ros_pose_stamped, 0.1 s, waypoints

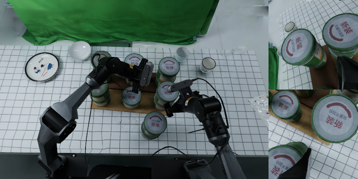R 254 -210 220, 35 17 -92, 43 -90 0, 97. L 347 -104 223, 6 -75 -66, -89 26 -38, 0. Camera 12 -29 938, 38 0 -93, 4 -100 2
right_pose: {position: {x: 0.2537, y: -0.2098, z: 0.2199}, orientation: {x: -0.956, y: -0.215, z: -0.195, w: 0.043}}
right_gripper: {position: 0.0974}
left_pose: {position: {x: 0.3468, y: -0.1039, z: 0.2229}, orientation: {x: 0.487, y: -0.769, z: 0.366, w: 0.192}}
left_gripper: {position: 0.0000}

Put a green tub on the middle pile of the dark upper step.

right_pose: {position: {x: 0.2345, y: -0.2036, z: 0.2211}, orientation: {x: -0.957, y: -0.214, z: -0.191, w: 0.043}}
right_gripper: {position: 0.0988}
left_pose: {position: {x: 0.3227, y: -0.0943, z: 0.2203}, orientation: {x: 0.527, y: -0.751, z: 0.343, w: 0.201}}
